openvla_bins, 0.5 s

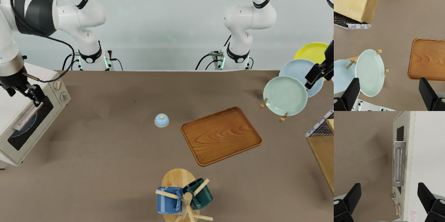R -457 -36 772, -18 53 83, -92 -38 5, 88. L 505 -94 802, -1 58 81, -90 35 -26, 86. Camera 901, 2 -59 -81

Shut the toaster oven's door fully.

done
